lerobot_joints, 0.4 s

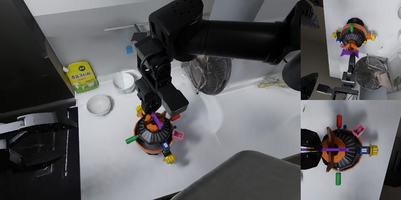R joints -120 -16 112 -78 -17 -48 78, 431 -1 255, 1 0 -100, -25 97 0, 6. L joints -155 98 -131 -117 -148 45 71, 322 210 404, 18 -80 -58, 21 -55 81, 92. Camera 143 81 766, 54 -15 -83, -26 -97 0
{"right_j1.pos": -120.0, "right_j2.pos": -15.5, "right_j3.pos": 111.8, "right_j4.pos": -77.7, "right_j5.pos": -16.9, "right_j6.pos": -48.2, "right_j7.pos": 78.2, "right_grip.pos": 6, "left_j1.pos": -154.9, "left_j2.pos": 98.3, "left_j3.pos": -130.7, "left_j4.pos": -116.6, "left_j5.pos": -147.6, "left_j6.pos": 45.0, "left_j7.pos": 71.2, "left_grip.pos": 100}

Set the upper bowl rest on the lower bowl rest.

{"right_j1.pos": -117.5, "right_j2.pos": -16.4, "right_j3.pos": 109.7, "right_j4.pos": -78.4, "right_j5.pos": -15.1, "right_j6.pos": -46.9, "right_j7.pos": 79.2, "right_grip.pos": 0, "left_j1.pos": -154.9, "left_j2.pos": 98.3, "left_j3.pos": -130.7, "left_j4.pos": -116.6, "left_j5.pos": -147.6, "left_j6.pos": 45.0, "left_j7.pos": 71.2, "left_grip.pos": 100}
